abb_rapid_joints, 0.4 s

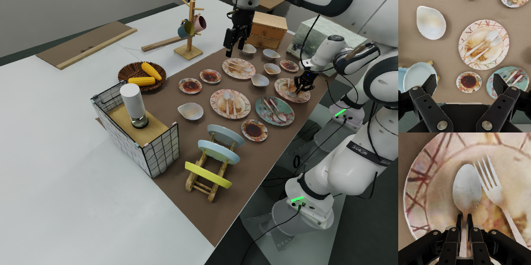R joints 22 -12 14 -156 7 144 -49, 309 -147 18, 0 0 -100, 99 -15 0, 12. L joints -3 8 -4 -80 1 83 -6, 574 353 340, -8 2 -100, 1 -100 -2, 88. Camera 263 988 723, 31 -50 -81, -74 -66 11
T_ROB_R: MoveAbsJ [22.4,-12.2,14.1,-156.4,6.6,143.5,-49.5], vmax, fine, tool0;
T_ROB_R: g_MoveTo 11.9;
T_ROB_L: MoveAbsJ [-3.2,8.3,-3.8,-79.8,1.5,83.1,-5.7], vmax, fine, tool0;
T_ROB_L: g_MoveTo 87.6;

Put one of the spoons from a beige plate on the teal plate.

T_ROB_R: MoveAbsJ [22.5,-17.2,13.6,-154.9,7.3,137.0,-50.4], vmax, fine, tool0;
T_ROB_R: g_MoveTo 0.0;
